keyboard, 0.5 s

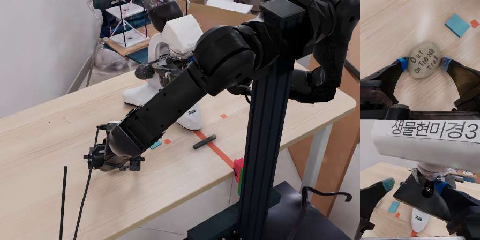R -3 741 1104, -81 16 56, 57 -1 82, 93. L -174 940 926, 3 74 67, 100 0 -5, 75. Camera 953, 0 65 76, 100 0 0

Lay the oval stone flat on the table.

L> f2 w1 q1 z18
